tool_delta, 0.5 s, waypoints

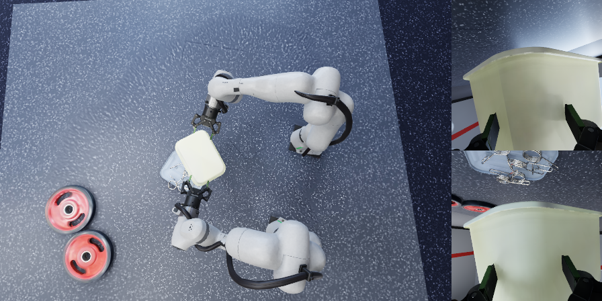R -126 1139 235, -35 42 -83, 94 17 -31, 88. L -135 1149 18, 20 43 88, -94 -17 30, 88. Camera 1445, 0 99 14, 100 0 0

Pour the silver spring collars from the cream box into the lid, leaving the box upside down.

R521569478492502512499 L483439545505502486499
